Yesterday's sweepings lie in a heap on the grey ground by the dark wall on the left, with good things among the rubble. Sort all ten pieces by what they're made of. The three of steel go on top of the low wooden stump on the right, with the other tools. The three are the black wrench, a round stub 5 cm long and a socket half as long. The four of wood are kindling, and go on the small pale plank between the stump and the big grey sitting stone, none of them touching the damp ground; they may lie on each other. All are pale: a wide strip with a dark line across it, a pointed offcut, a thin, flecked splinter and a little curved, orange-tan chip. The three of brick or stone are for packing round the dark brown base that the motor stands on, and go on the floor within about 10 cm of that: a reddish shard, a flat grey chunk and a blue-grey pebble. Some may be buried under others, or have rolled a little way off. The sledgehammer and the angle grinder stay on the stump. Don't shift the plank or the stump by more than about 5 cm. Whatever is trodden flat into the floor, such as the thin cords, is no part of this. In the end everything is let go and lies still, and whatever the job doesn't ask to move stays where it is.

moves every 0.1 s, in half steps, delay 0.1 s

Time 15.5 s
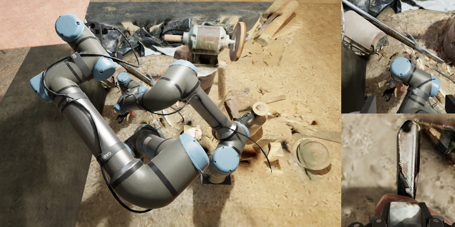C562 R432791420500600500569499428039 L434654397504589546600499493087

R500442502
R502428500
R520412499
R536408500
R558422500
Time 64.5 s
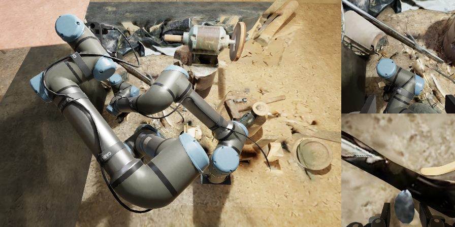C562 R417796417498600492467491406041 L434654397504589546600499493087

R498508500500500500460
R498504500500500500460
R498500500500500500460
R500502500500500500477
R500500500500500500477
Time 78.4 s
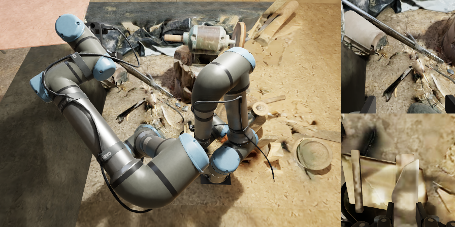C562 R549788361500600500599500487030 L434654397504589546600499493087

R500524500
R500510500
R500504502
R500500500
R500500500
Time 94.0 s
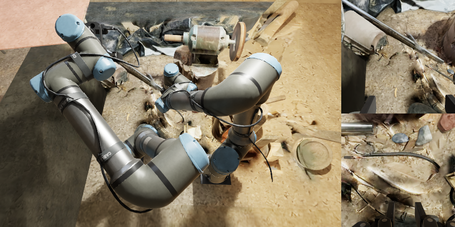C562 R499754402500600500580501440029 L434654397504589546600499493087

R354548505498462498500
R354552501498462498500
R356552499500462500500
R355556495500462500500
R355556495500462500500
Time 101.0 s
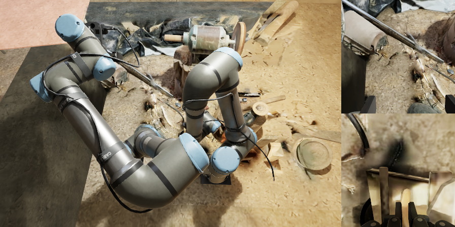C562 R539793368500600500599500486011 L434654397504589546600499493087

R500500500500500500514
R500500500500500500509
R500500500500500500509
hold
hold
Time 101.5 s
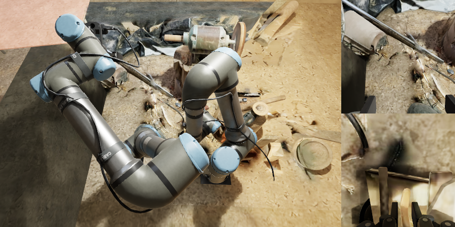C562 R539793368500600500599500486020 L434654397504589546600499493087

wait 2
R500470500
R500440500
R500404502500500502513
R500394500500500500513
R500394500502500500540
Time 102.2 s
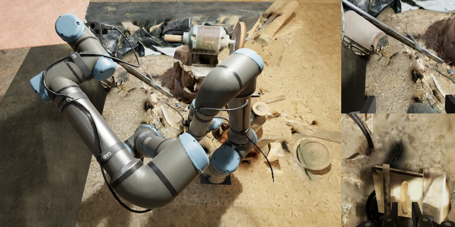C562 R539782368500600499599500486027 L434654397504589546600499493087

R498402502502500500533
R500418502500500502540
R498428502500500502540
R500460500500500500527
R498484500500500500514
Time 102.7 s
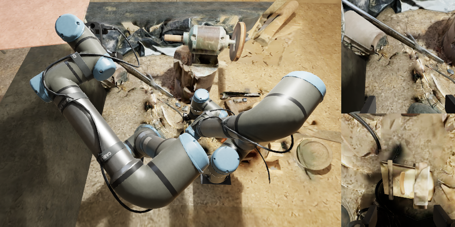C562 R539762368500600500599500486080 L434654397504589546600499493087

hold
hold
hold
hold
hold
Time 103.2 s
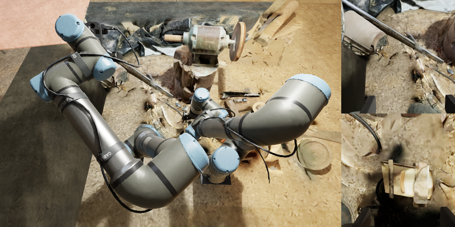C562 R539761368500600500599500486087 L434654397504589546600499493087

hold
hold
hold
hold
hold
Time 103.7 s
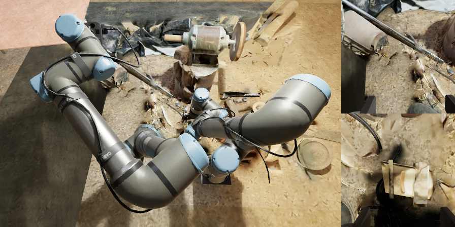C562 R539761368500600500599500486087 L434654397504589546600499493087

hold
hold
hold
hold
hold
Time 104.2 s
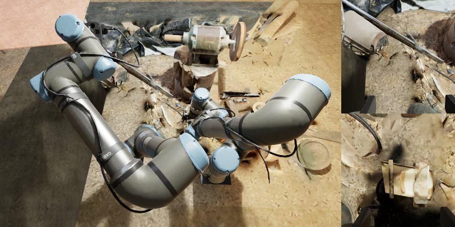C562 R539761368500600500599500486087 L434654397504589546600499493087

done
